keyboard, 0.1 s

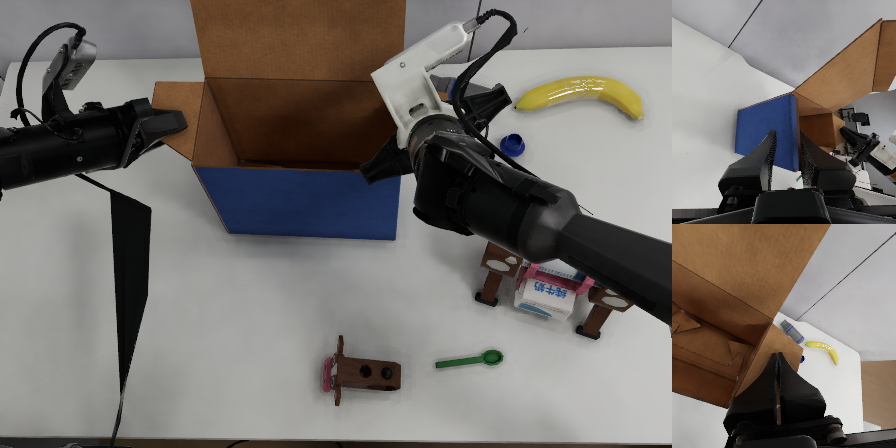R 68 621 395, -1 70 71, 87 -35 35, 0. L -230 637 404, 66 54 52, 65 -76 -3, 25. Camera 851, -5 92 40, 100 5 0

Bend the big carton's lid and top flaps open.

R> a1 L> a3 f1
